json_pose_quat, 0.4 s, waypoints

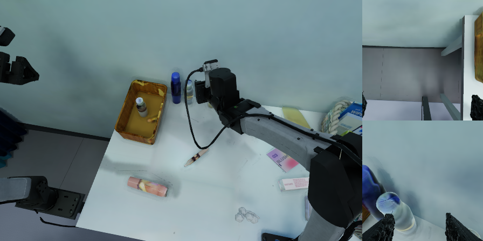R 465 -44 179, 80 41 -44, 45 -89 0, 48. L 275 446 322, 49 1 -87, 2 -100 1, 94. Camera -5 -52 710, 49 9 -87, 18 -98 0
{"right": {"position": [0.465, -0.044, 0.179], "rotation": [0.123, -0.825, -0.197, -0.515], "gripper": 0.048}, "left": {"position": [0.275, 0.446, 0.322], "rotation": [0.001, 0.967, 0.013, 0.254], "gripper": 0.094}}

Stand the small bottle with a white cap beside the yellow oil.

{"right": {"position": [0.379, 0.099, 0.144], "rotation": [0.232, -0.756, -0.391, -0.470], "gripper": 0.066}, "left": {"position": [0.275, 0.446, 0.323]}}
